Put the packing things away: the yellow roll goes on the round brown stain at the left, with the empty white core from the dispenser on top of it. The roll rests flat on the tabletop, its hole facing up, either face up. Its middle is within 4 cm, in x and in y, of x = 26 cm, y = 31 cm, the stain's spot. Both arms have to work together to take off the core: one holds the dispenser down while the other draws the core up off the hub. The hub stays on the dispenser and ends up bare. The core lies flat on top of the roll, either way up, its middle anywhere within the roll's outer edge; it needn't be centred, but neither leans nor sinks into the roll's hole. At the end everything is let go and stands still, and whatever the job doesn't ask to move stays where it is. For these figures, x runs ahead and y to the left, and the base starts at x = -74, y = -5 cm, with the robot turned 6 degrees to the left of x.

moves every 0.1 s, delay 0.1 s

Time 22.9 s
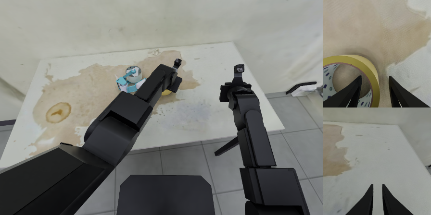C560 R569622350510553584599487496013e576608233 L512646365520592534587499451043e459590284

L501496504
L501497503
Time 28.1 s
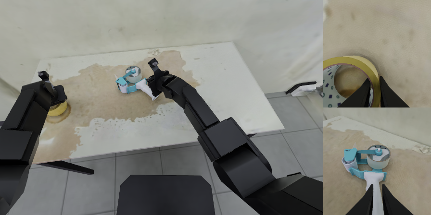C560 R483625360439547564572499569013e558601267 L381645345482591537591501540014e398586252

hold
hold
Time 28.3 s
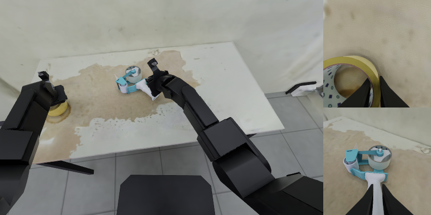C560 R483625360439547564572499569013e558601267 L381645345483591537591501541014e398586252

hold
R496506503 L500500499500500499527
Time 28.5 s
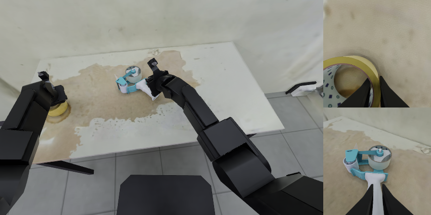C560 R483625360439547564572499569013e558601267 L381645345483591537591501541014e398586252

R492512506 L500500499500500499527
R489523509 L499499500500500500523
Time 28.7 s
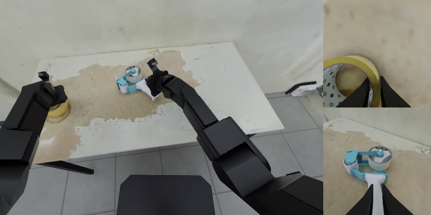C560 R482626361438546564572500570013e557600268 L382645345483591537591500541025e398586252

R487531511499501499500 L499499500500500500505
R494533507498501498500 L499490500
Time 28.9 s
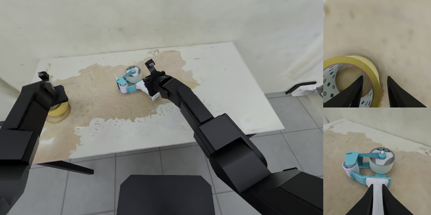C560 R479628363437544564572501570013e555599271 L382645345483591537591500541038e398586252

R499531501498500497500e499492513 L499481499
R504523499e505495509 L503467504501501501540
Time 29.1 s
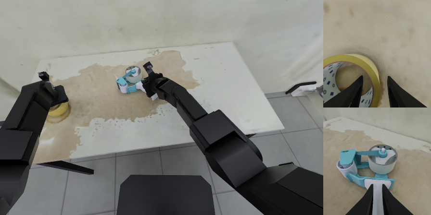C560 R476634365438545564572501569013e553597273 L382644345484592535591500541039e398586251

R506517499 L505460506501502502540
R513514499 L521464513501506502540
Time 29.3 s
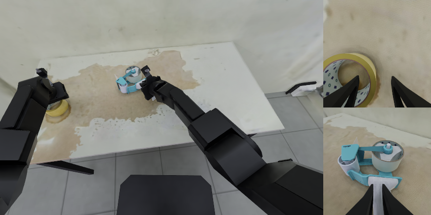C560 R475637364437546563571501570013e552596275 L384639345485593535591500541061e397586251

R515515497 L537470521501510502529
R515516495499501498500 L555477530500512502518
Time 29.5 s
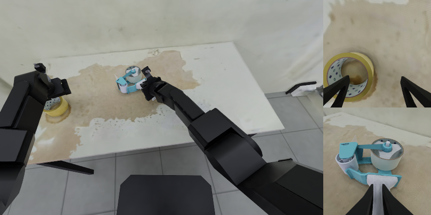C560 R475638364437545563571500570013e553596275 L387633346485593534592501538087e397585252

R514518494497501497500 L567481536500513502507
R513521492496501497500 L574487537500514501500
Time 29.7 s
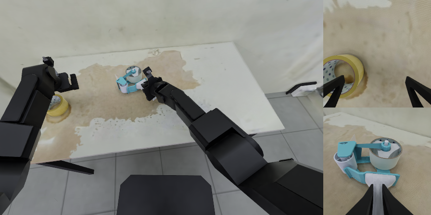C560 R476638364438545564571500570013e553596275 L396630351485593534595504532098e400585257

R513523490496502497500e510501498 L571491533499514501500
R515529488495502496500e511501498 L567493532498513501500
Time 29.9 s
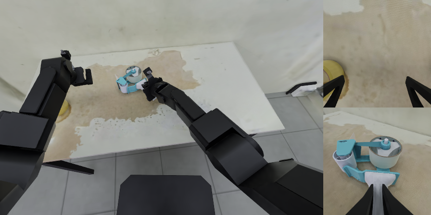C560 R476639364438545564572501569013e554596275 L410628357488593534597504523098e405586264

R517535485495499493500 L565496532498512502500
R519538484493500494500 L566499531497512502500
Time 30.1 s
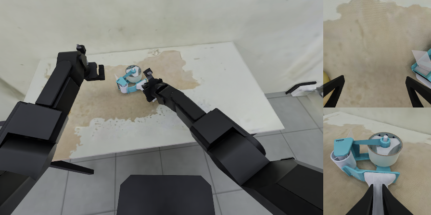C560 R476640363438545564572501569013e554595276 L423627363490593534599505515098e410586270

R521542483492501493500 L566501529496512501500
R523545481492502493500 L564500529497512502500
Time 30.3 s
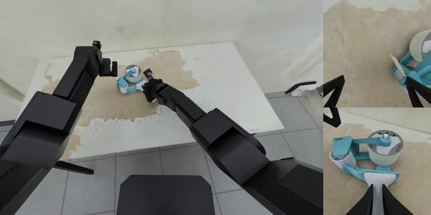C560 R476640363438546564572501569013e555595276 L436627369492594533600506507098e417585278

R524549480491502492500 L561499530497512503500
R523549479491501492500 L554500526497510502500
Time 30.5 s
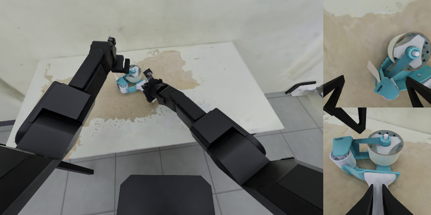C560 R476640363438545564572501569013e555595276 L449627374494595532600507498098e425583285

R523548479491501492500 L546500522497508502500
R523548479490501492500 L530501515498506502500
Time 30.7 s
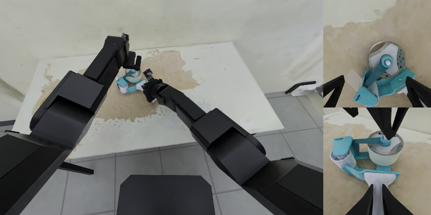C560 R476640363438545564572501570013e555595276 L460627379496595531599507491098e432580291

R523548479490502492500e510503496 L519502510498504502500
R524548480491502492500e510503496 L507501505
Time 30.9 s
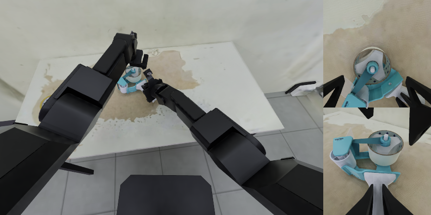C560 R476640363438545564572502569013e555595277 L466627381497595530599507487098e436577295

R524548479492500491500 L502500503
R525548479491501492500 L501498502
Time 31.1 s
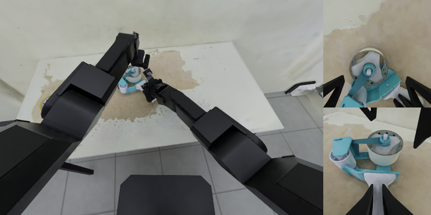C560 R476640363438545564572502569013e555594277 L467628382496596529599508487098e438576296

R525548480491501492500 L501497502
R525548480491501492500 L501497502
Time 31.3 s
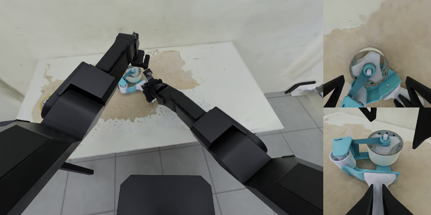C560 R476640363438545564572502569013e555594277 L466628382496596529599508487098e438576296

R525548480491501492500 L501497502
R525548480491502492500 L501497502
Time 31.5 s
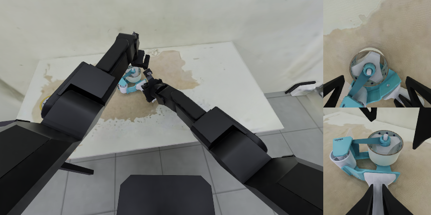C560 R476640363437545563572502569014e555594278 L466628382496596529599508487098e438576296

R525548480491502492500 L501497502
R525548480491502492500 L501498501
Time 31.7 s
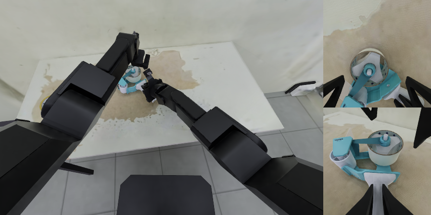C560 R476640363437545563572502569014e555594278 L466627382496595529599509487098e438576296

R524548479491501492500
R524548479491501492500
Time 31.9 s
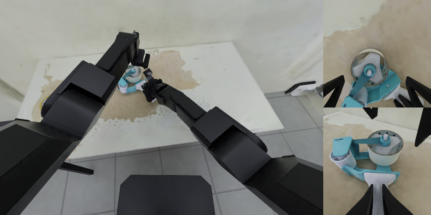C560 R476640363437545563572502569014e555594278 L467627382496595530599509486098e438576296

R525548480491502492500
R525548480491502492500 L497508502
R524548479491502492500 L493515505
R524548479491501492500 L490528504
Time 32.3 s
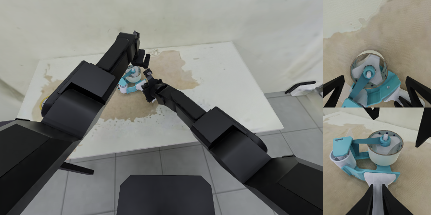C560 R476640363437545563572502569014e555594278 L466628383496595531599509485098e438576296

R524548479491501492500 L489536503
R525548480491502492500 L492534499497498500500
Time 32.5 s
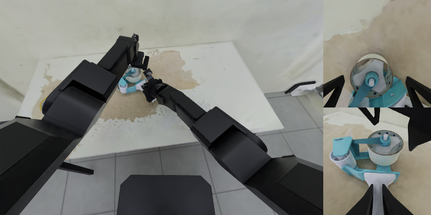C560 R476640363437545563572502569014e555594278 L465633385495595532598510485098e439574298

R525548480491502492500 L494528497497497500500
R524548479491501492500 L496514499498498499460
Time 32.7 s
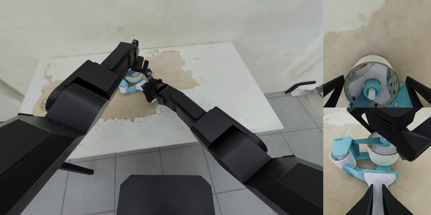C560 R476640363437545563572502569014e555594278 L464639385495595531598510486098e441573299

R524548479491501492500 L498505499498499499460
R525548480491502492500 L500500500500499499460
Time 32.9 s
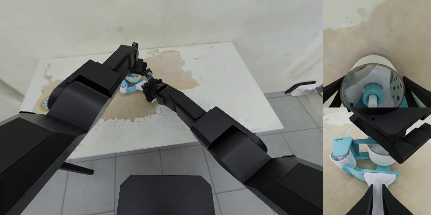C560 R476640363437545563572502569014e555594278 L463642385494595530599510487083e442573300

R525548480491502492500 L502500499500500499460
R524548480491501492500 L503500499500500499460
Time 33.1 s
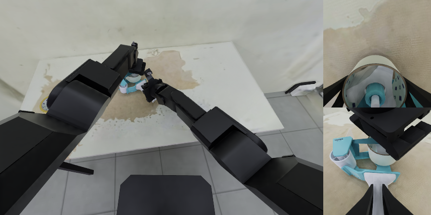C560 R476640363437545563572502569014e555594278 L462642385494595530599510487080e442572300

R524548479491501492500 L502500500500500499460
R525548480491502492500 L502500500
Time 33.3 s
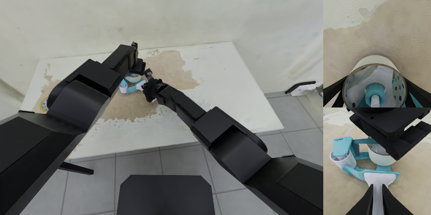C560 R476640363437545563572502569014e555594278 L462642385494595530599510487080e442572300

R525548480491502492500 L502501499
R524548479491502492500 L502501499
R524548479491501492500 L502501499
R524548479491501492500 L503494499
R525548480491502492500 L503489499
R525548480491502492500 L505478500
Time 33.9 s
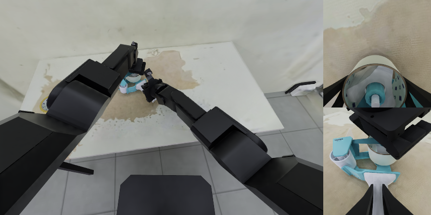C560 R476640363437545563572502570014e555594278 L462641385494596529599510487080e442572300

R524548479491502492500 L506472500
R524548479491502492500 L505471499
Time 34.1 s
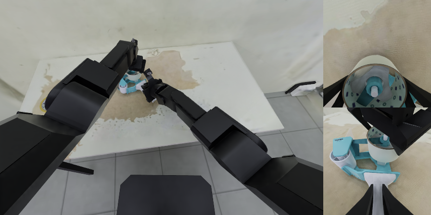C560 R476640363437545563572502570014e555594278 L463636385494596528599510487080e440573299

R524548479491501492500 L504470498
R524548479491501492500 L503472499
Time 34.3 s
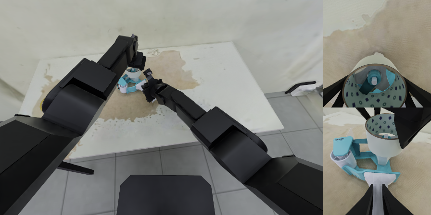C560 R476640363437545563572502570014e555594278 L465631384495596528599509487080e439574298

R524548480491502492500 L499478499
R525548480491502492500 L492492498
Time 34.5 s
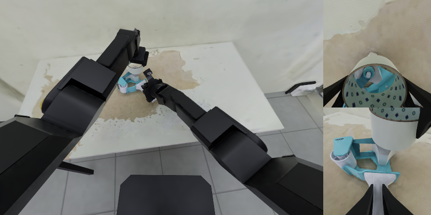C560 R476640363437545563572502570014e555594278 L468625384497595530599508485080e439574298

R524548479491501492500 L488501498
R524548479491501492500 L488505497
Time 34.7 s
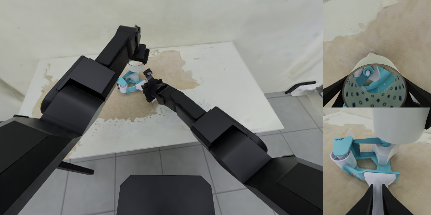C560 R476640363437545563572502570014e555594278 L469622384497595531598508484080e438574298

R525548480491502492500 L489505497
R525548480491502492500 L491504498
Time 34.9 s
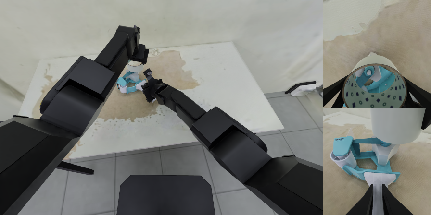C560 R476640363437545563572502570014e555594278 L467623384497595530599508485080e438574297

R524548479491502492500 L496502499
R524548479491502492500
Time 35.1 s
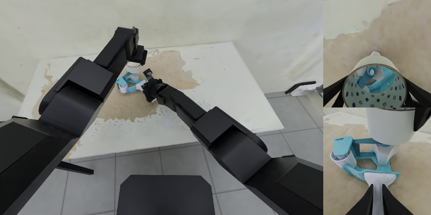C560 R476640363437545563572502570014e555594278 L466623384496595530599509486080e437574297

R524548479491501492500
R524548479491501492500
R522539483493501493500 L491498496500499500490
R519531487495502494500 L484495492499498499490
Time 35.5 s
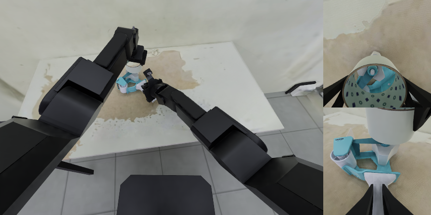C560 R476640363437545563572502570014e555594278 L466623383495595530599509486080e436575297

R516522491496501495500 L469492486500496498490
R513514494498501496500 L460488483500495498490
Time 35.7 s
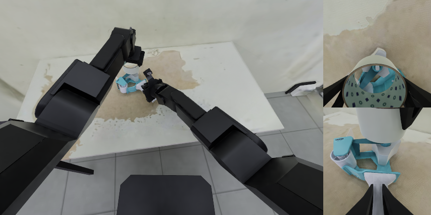C560 R476640363437545563572502569014e555594278 L461623381495596528599509487080e433576295

R511506498500501497500 L449490478500495497490
R508497501501500499500 L444493475501495496490
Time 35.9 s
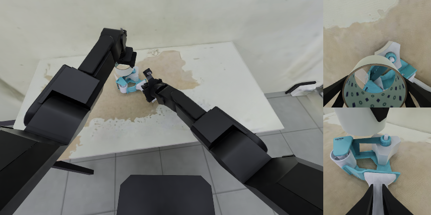C560 R476640363438546563572502569014e555594278 L452622377494596527599508491080e427578290

R512489498 L439496472501494497490
R516481494 L439498471500494497490e454499467
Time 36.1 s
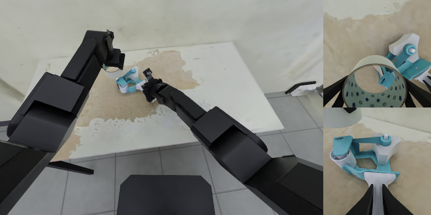C560 R477640363438547563572501569014e556594277 L441621372495596526600506495080e418579284

R525475481 L441497472500494497490e456493469
R533474470e543515467 L437496473500494500490
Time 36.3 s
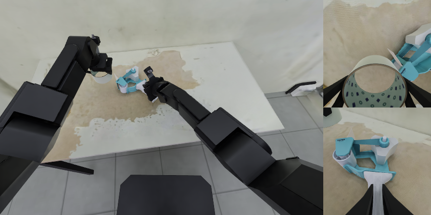C560 R479636361439548562571500570014e560596275 L429622365497597525600503499080e409579278

R537478467e545513465 L440499472499494498490
R536480469503500499500 L441501472499494497490
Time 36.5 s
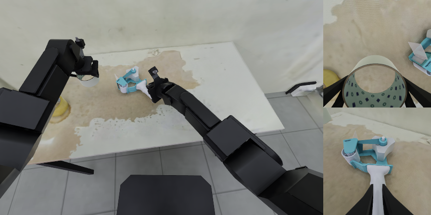C560 R485632356439548563572501569014e567599269 L416621360496597524600503504080e401578271

R522483475502500501540 L439499472500493497490
R514485481502500502540 L437499472499493498490e466480470
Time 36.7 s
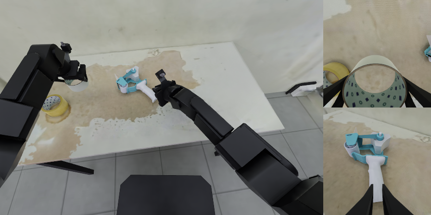C560 R491630350439548563572500569020e573600264 L404622354497597522600501507080e395576265

R511492492501500501540 L440502473499494498490e468477474
R510497497501501500540 L438504473498494500490
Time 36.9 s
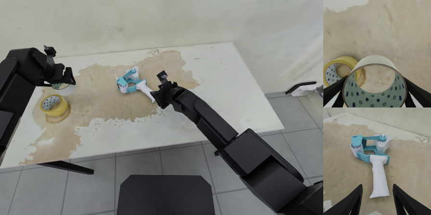C560 R491627347438547563572500570052e575601261 L393621349499597523599498512080e389572259

R509501498500501499540 L454519475497494498490
R507501498500501499527 L466527481498495498490
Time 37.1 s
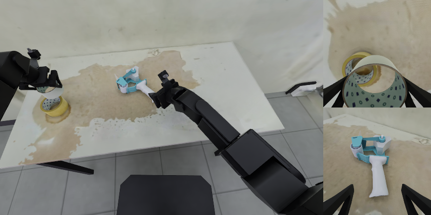C560 R492627347438547563572500570082e576601261 L381622344498598522599499514080e384569255

R507501498500501499511 L483526490499497498490
R507501498 L490523494499498498490
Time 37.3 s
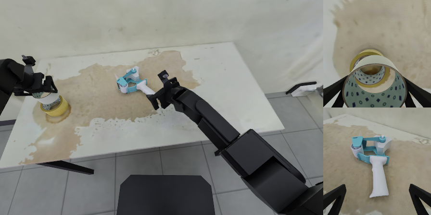C560 R492626347438547563572500570099e576601261 L376627342498598521599499516080e383568254

R506502498 L497515498e500498503
R504502499 L500511499
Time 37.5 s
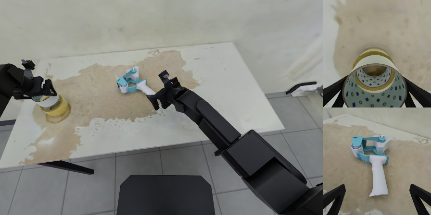C560 R493627347438547563572500570100e577601260 L374630341498598521599498517080e383568253

L502506500
L499501501
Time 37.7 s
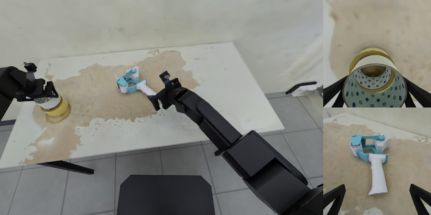C560 R494627347439547563572500569100e577601260 L375632340499598521599497517080e383568254

hold
L500500502
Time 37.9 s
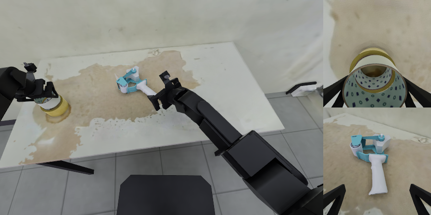C560 R494627347439547563572500569100e577601260 L374632340499598521598497517080e383568254

L500500502
hold
hold
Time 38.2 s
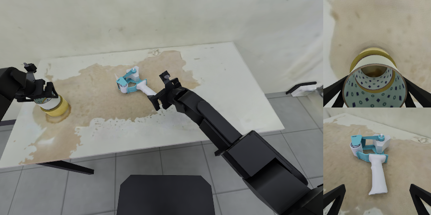C560 R494627347439547564572500569100e577601260 L374633340499598520598497517080e383568254

L501499502
L501499502
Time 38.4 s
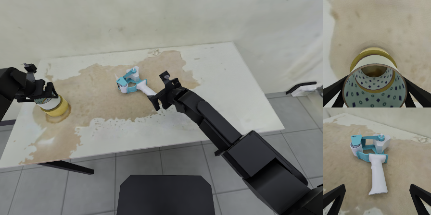C560 R494627347439547564572500569100e577601260 L374633340499598520598497518080e383568254

L501499502
L501499502
L501499502
L501499502
hold
